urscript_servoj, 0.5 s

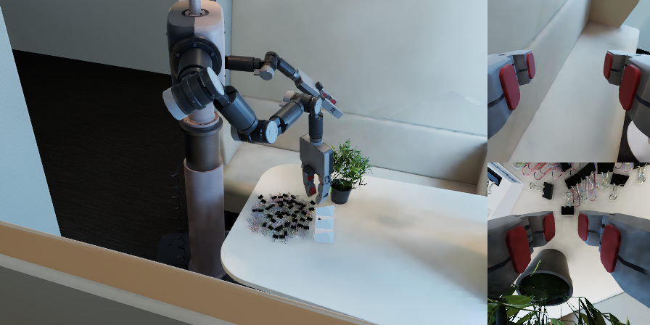R joints -60 110 -144 56 11 -85 26, 435 -155 27, 9 5 -100, -47 88 0, 38. L joints -89 -91 110 -93 23 46 -29, 626 414 101, 76 1 -65, 0 -100 -2, 105. Torso joints 154. Base. Camera 65 -1721 1276, 5 82 -56, 100 -6 0
servoj([-1.0429, 1.9219, -2.5154, 0.9843, 0.1914, -1.4786, 0.4549]) # right
rq_move(163) # right
servoj([-1.5524, -1.5965, 1.9129, -1.6155, 0.4029, 0.8038, -0.5073]) # left
rq_move(2) # left
set_torso([0.154])
set_base([0.000, 0.000, 0.0000])

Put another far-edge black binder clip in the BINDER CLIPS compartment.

servoj([-1.0513, 1.9221, -2.5205, 0.9274, 0.1874, -1.4176, 0.4447]) # right
rq_move(176) # right
set_base([0.000, 0.000, 0.0003])
